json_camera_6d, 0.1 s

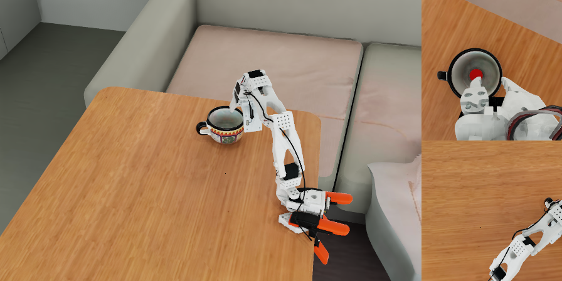R 77 -86 1263, -14 44 89, 97 -13 21, 31. Camera 868, 0 -75 -66
{"arm": {"position": [0.077, -0.086, 1.263], "rotation": [-0.205, -0.887, 0.414, 0.969, -0.125, 0.212], "gripper": 0.031}}

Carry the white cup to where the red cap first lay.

{"arm": {"position": [0.082, -0.086, 1.268], "rotation": [-0.192, -0.886, 0.421, 0.973, -0.116, 0.201], "gripper": 0.030}}
